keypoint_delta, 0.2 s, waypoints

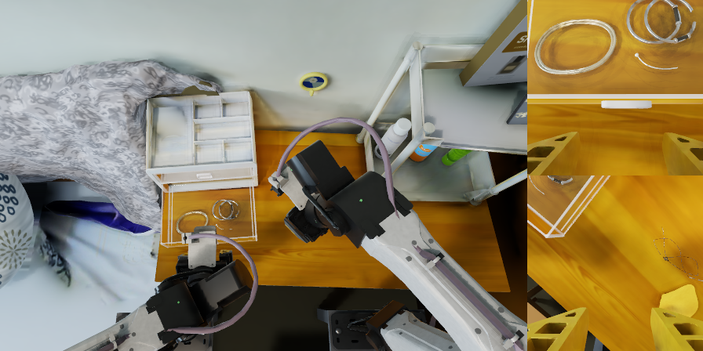R 79 639 153, -18 97 18, 69 0 72, 40. L -124 756 86, -6 81 58, 100 2 8, 54. Camera 807, 0 94 34, 100 0 0

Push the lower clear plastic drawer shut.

R500500500497500497503500503 L500500500505500500496500499
